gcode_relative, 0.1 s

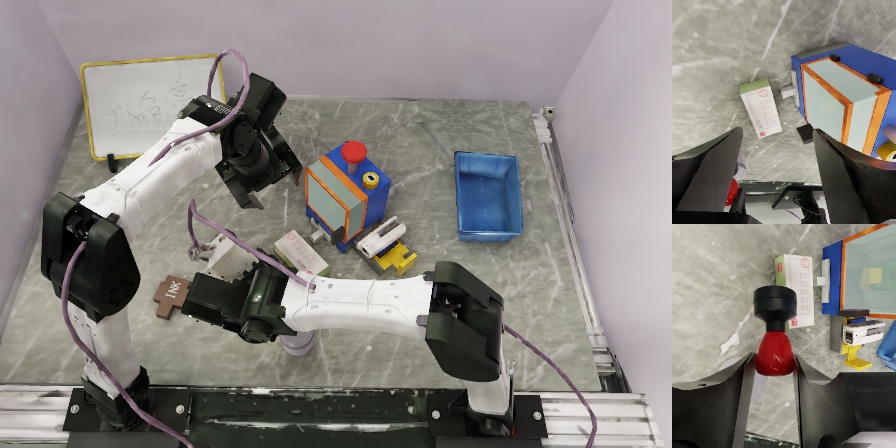R 189 58 126, 73 7 -68, 53 -68 50, 35. L 360 74 172, 37 -13 -92, 49 -81 31, 71. Camera -175 -14 938, 52 -3 -86, 1 -100 4

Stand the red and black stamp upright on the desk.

T1 G91 G1 X-1.1 Y-6.1 Z1.2 A-1.8 B0.6 C0.9 S21.3
T2 G91 G1 X-3.2 Y-4.9 Z-8.5 A0.9 B1.3 C0.8 S70.8
